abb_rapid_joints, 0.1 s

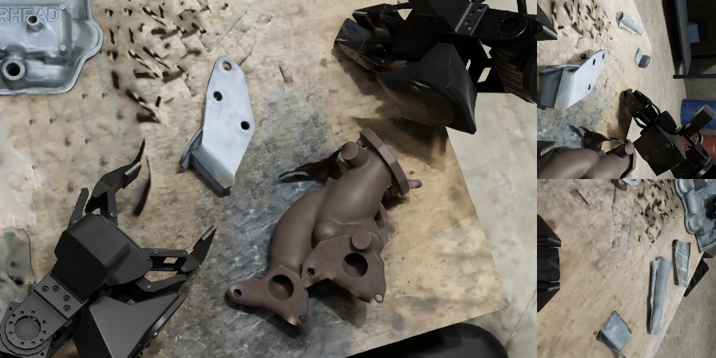R joints -46 -27 91 -61 -52 6 11, 511 -40 26, 41 61 -68, 85 -53 3, 32. L joints 41 30 -4 -108 10 -5 -25, 299 177 89, 69 -61 -39, -67 -74 -1, 91. Camera 151 180 851, 21 -13 -97, -3 -99 12
T_ROB_R: MoveAbsJ [-45.8,-26.8,90.9,-61.3,-52.1,5.7,10.9], vmax, fine, tool0;
T_ROB_R: g_MoveTo 32.4;
T_ROB_L: MoveAbsJ [41.2,29.8,-4.3,-108.1,10.2,-4.6,-25.1], vmax, fine, tool0;
T_ROB_L: g_MoveTo 91.3;

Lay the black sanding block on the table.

T_ROB_R: MoveAbsJ [-45.6,-26.6,91.1,-61.1,-51.8,5.5,11.0], vmax, fine, tool0;
T_ROB_R: g_MoveTo 0.0;
T_ROB_L: g_MoveTo 92.0;
